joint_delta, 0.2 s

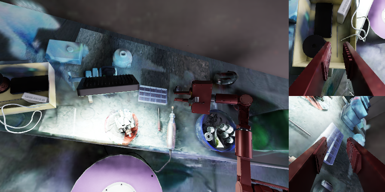R joints 122 -67 -60 -92 82 92 -138, 484 -391 133, 40 75 -53, 73 9 68, 29. L joints 5 77 -86 -87 -50 123 65, 616 389 246, 0 -47 -88, -100 0 0, 17. Base. Head -20 72. Camera 327 -21 744, 28 -30 -91, -26 -94 22

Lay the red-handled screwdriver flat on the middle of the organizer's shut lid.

R500501499501499500500501 L500500500500500500500499 B500500500 E501500
